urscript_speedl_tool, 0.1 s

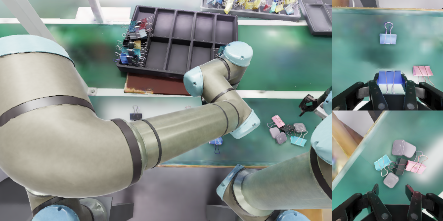R 572 695 284, 9 99 -8, -63 12 77, 65. L 200 702 333, 1 100 -8, -100 1 0, 52. Camera 777, 0 90 43, 100 0 0

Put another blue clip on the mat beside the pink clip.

speedl(in_tool([0.000, 0.000, 0.000, 0.00, 0.00, 0.00]), a=5) # right
rq_move(67) # right
speedl(in_tool([0.001, 0.002, -0.003, 0.00, 0.00, 0.00]), a=5) # left
rq_move(218) # left
